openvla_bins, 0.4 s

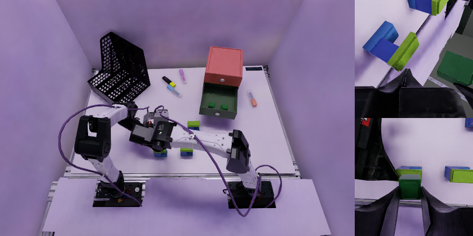R -74 100 864, -5 -12 99, 100 0 5, 31. L -113 131 933, 79 52 33, 52 -28 -80, 0. Camera 952, -2 -52 -86

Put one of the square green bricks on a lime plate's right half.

127 134 135 129 128 127 53 128 128 128 128 128 128 0
